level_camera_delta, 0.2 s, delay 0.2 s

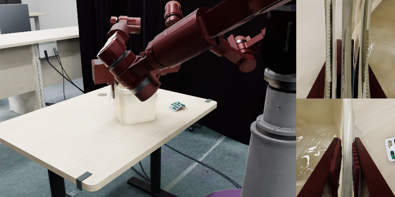R 17 336 1125, -22 82 53, 92 0 38, 8. L -137 384 1115, -6 96 26, 93 -4 37, 3. Camera 481, 0 34 94, 100 0 0

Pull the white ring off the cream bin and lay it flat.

R501490500501500498492 L500502499500500500498
